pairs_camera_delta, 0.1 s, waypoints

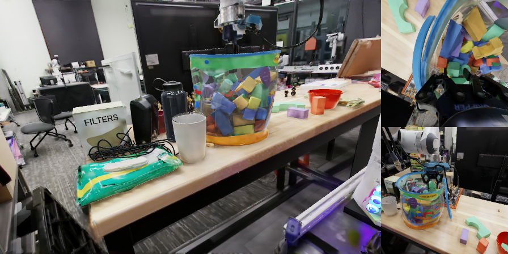R 170 -225 732, 9 95 31, -38 32 -87, 54. Camera 269, -8 -94 -33

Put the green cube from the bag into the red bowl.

position x=+2 y=+6 z=+4 rotation rx=+0.6 ry=-0.8 rz=+0.1 grip=-40
